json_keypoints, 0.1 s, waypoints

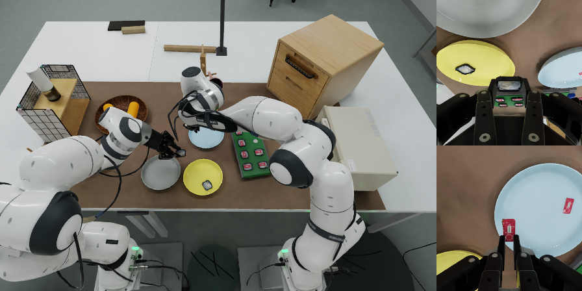R 516 72 117, -2 1 -100, 70 -72 -2, 13. L 390 152 119, 2 -65 -76, 100 3 0, 37. Camera -156 -12 1037, 53 -2 -85, -1 -100 2
{"right": {"points": [518.1, 70.8, 237.4, 504.1, 83.8, 117.8, 527.0, 60.3, 117.0]}, "left": {"points": [388.5, 229.1, 210.1, 418.9, 152.3, 118.6, 362.0, 150.9, 118.6]}}

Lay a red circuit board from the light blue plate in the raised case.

{"right": {"points": [501.6, 66.0, 253.2, 492.3, 69.8, 133.2, 510.7, 61.2, 133.2]}, "left": {"points": [388.4, 229.1, 210.2, 400.4, 152.1, 118.4, 380.4, 151.5, 118.5]}}
